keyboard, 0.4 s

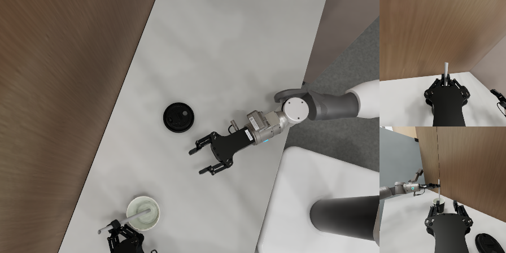R 21 874 101, -88 -10 -46, -46 0 89, 44. L -175 883 -45, -59 1 81, 71 -47 52, 8. Camera 1058, 0 98 20, 100 0 0

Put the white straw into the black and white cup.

L> f12 x7
